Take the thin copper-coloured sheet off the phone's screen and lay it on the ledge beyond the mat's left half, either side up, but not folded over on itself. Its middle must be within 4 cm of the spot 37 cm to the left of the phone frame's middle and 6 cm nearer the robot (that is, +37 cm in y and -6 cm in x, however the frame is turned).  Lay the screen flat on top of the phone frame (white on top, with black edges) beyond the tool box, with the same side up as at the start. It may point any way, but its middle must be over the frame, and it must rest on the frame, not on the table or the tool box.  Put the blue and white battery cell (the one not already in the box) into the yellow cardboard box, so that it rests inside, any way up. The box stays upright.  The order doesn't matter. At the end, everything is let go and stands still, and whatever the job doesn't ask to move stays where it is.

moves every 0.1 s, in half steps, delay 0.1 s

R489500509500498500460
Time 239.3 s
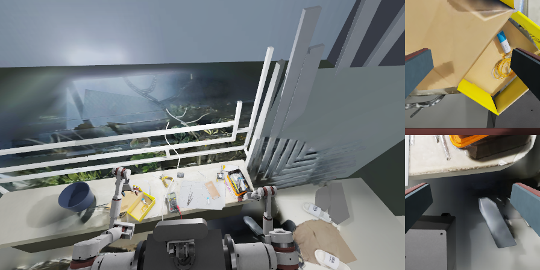C546 R576805386495596527600503507079e598794312 L376801395499600501600501507079e374780333

R475500517500496500460
R448500535500490500463
R425500552500484498482
R411500563500482498500
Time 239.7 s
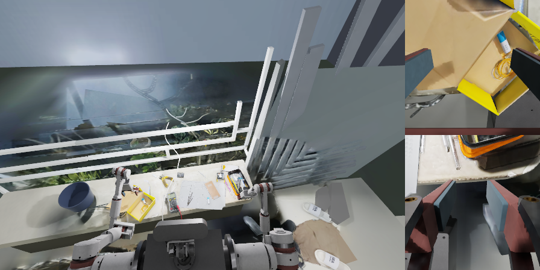C546 R567805394494596526599502514030e593792319 L376801395499600501600501507079e374780333

R402502569500482500500
R398502571500480500500
R398500571500480498500
R402508569500480498500
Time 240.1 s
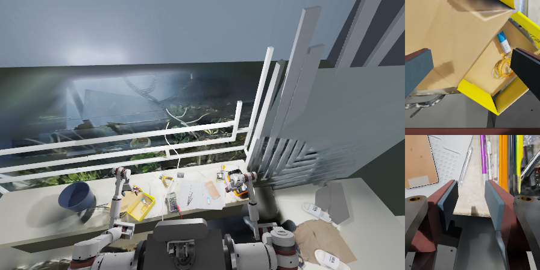C546 R549807408492597524596501526030e584789331 L376801395499600501600501507079e374780333

R404518567502480500500
R423532550500482500500
R442542537500486498500
R463532522500492498500
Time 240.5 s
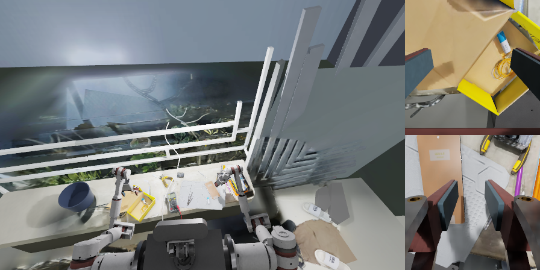C546 R531814422490597524591500540030e575784339 L376801395499600501600501507079e374780333

R475518511500494500500
R488506503
R496500498
R496498500
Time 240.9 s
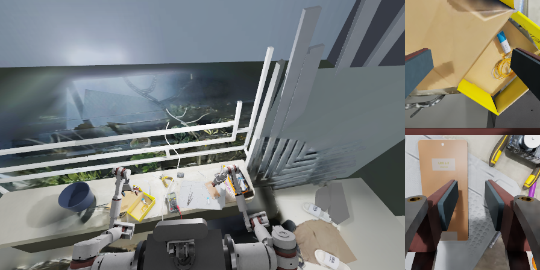C546 R529817424489597523590500543030e573784340 L376801395499600501600501507079e374780333

R496498500
R496496498
R496496498
R496498498
R496498498
R496496498
R496496500
R496498500
R496498498
R496496498
R496498498
R496498498
R496496498
R496496500
R496498500
R496498498
R498498498
R496498498
R496496498
R496496500
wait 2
R494508498
R492518496
R492522494
R492526494
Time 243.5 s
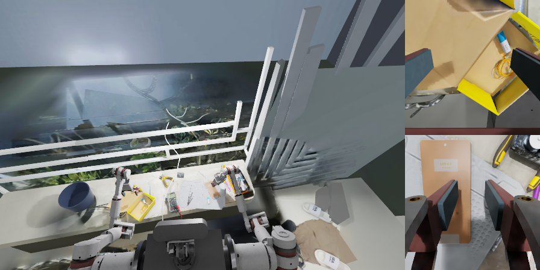C546 R527819424489597524590500543030e573785339 L376801395499600501600501507079e374780333

R494518496
R496510496
R496504498
hold
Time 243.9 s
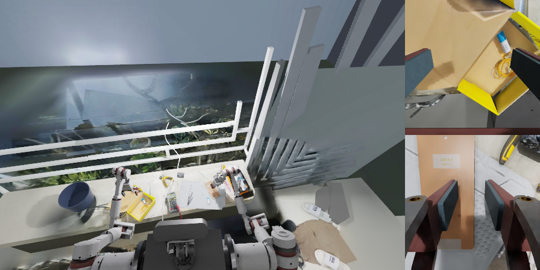C546 R526822423489597524590500543030e573786337 L376801395499600501600501507079e374780333

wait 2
R500502500
hold
R500504500
R500504500
R500506500
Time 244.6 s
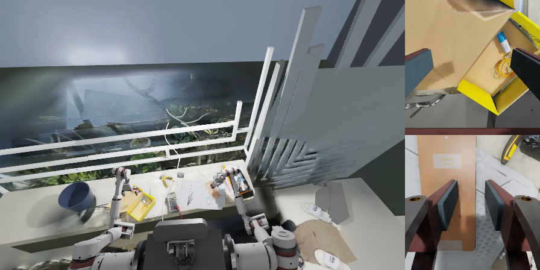C546 R526823423489597524590500543030e573786337 L376801395499600501600501507079e374780333

R500506500
R500504500
R500504500
R500504500
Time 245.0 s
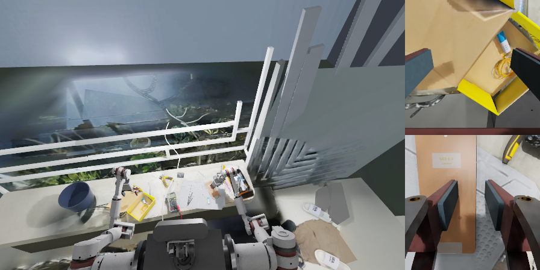C546 R526824423489596524590500543030e573786336 L376801395499600501600501507079e374780333

R500504500
R500500500
R500500500
R500500500
R500498498
R500496498
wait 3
R500500500500500500495
R500500500500500500495
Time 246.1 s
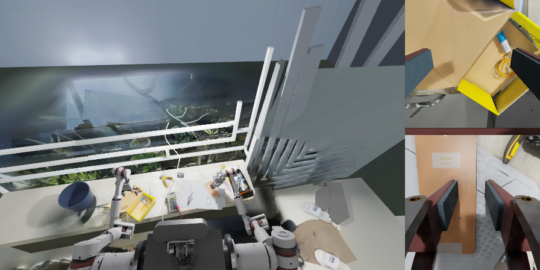C546 R526824423489596524590500543029e573786336 L376801395499600501600501507079e374780333

R500500500500500500493
R500500500500500500493
R500500500500500500493
R500500500500500500493
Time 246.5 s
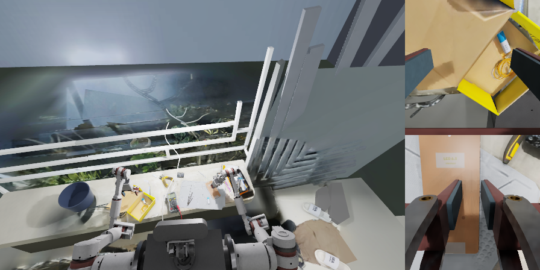C546 R526824423489596524590500543020e573786336 L376801395499600501600501507079e374780333

R500500500500500500493
R500500500500500500493
R500500500500500500495
R500500500500500500495
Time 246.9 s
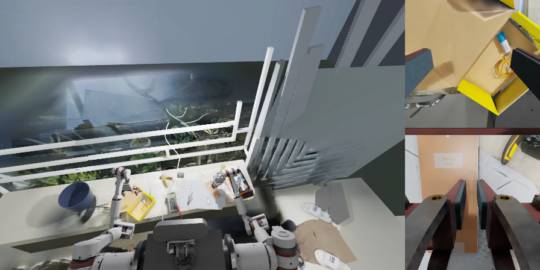C546 R526824423489596524590500543010e573786336 L376801395499600501600501507079e374780333

R500500500500500500495
R500500500500500500495
R500500500500500500495
R500500500500500500495
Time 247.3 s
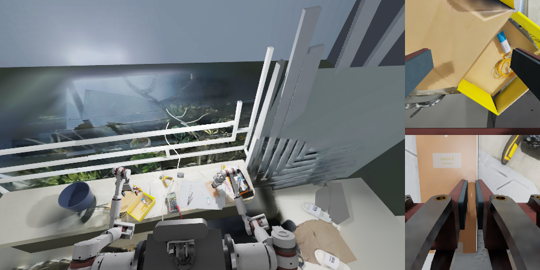C546 R526824423489596524590500543008e573786336 L376801395499600501600501507079e374780333

R500500500500500500506
hold
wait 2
R498484500500502502500
R498468500500504504500
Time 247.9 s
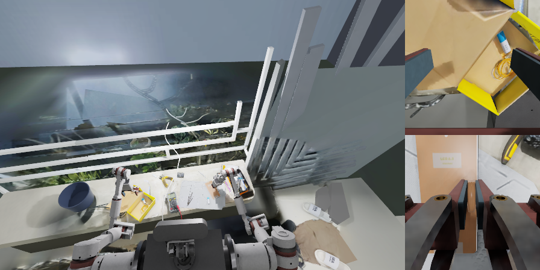C546 R526824422489597523590500543008e572785337 L376801395499600501600501507079e374780333

R494436498498510506500
R490406497498514508500
R472406509499514512500
R455416516499516512500
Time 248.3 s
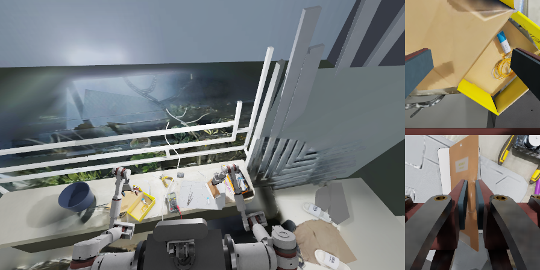C546 R524809422486596522593506536008e569782342 L376801395499600501600501507079e374780333

R422448532499518512500
R396476545497518514500
R385490546495516514500
R383496550497516512500
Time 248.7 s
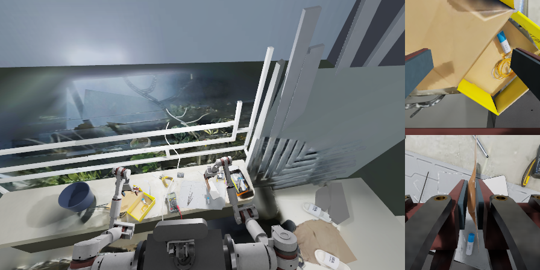C546 R506800429480595523596515522008e556775348 L376801395499600501600501507079e374780333

R383498548497516512500
R381498546497516512500e450446531
R386498544497514512500e458442534
R395498547497514510500
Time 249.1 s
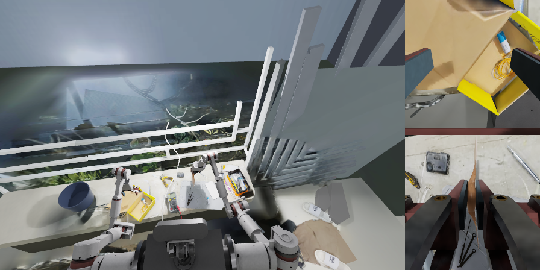C546 R478800442473593525596526506008e542763355 L376801395499600501600501507079e374780333

R418516542498510506500
R442534537
R489544525
R527548517
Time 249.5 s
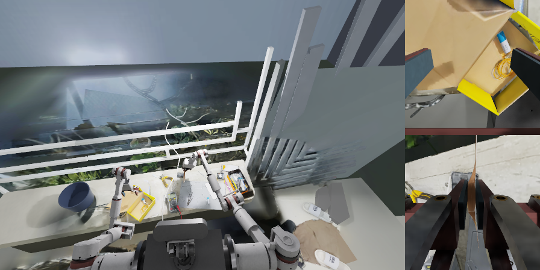C546 R466805450472592526596529502008e536755358 L376801395499600501600501507079e374780333

R556556511e544534498
R572560504e556546493
R560560503
R540552502
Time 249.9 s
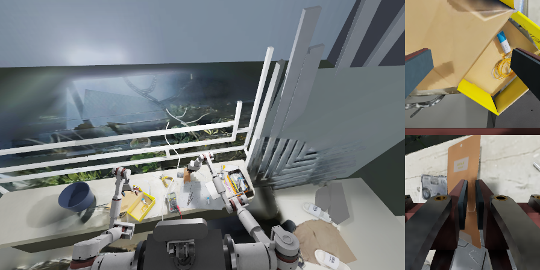C546 R479818452472592525596529502008e544761358 L376801395499600501600501507079e374780333

R522534499
R512522499
R504510500
hold
